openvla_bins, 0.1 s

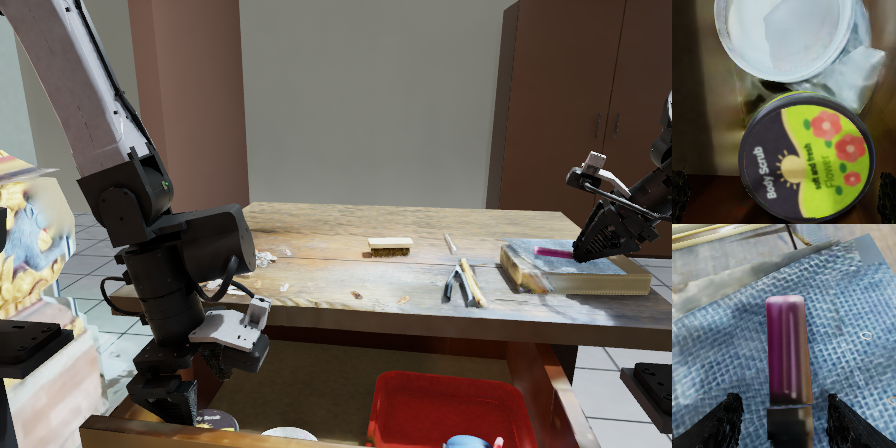R 359 37 698, -60 64 48, 43 -25 87, 43. L -151 200 556, 21 93 31, -19 35 -92, 93. Camera 287, 0 -96 -29

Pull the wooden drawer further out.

130 121 124 127 129 128 120 129 128 129 127 129 128 255
